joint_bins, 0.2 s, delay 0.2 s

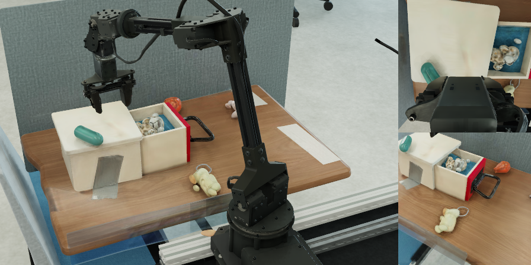R joints 25 17 -4 -1 74 18, 333 152 165, 0 -3 -100, 13 -99 3, 49. Camera -651 341 725, 79 -29 -53, -34 -94 1

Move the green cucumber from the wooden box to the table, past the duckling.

132 128 127 128 128 120 219
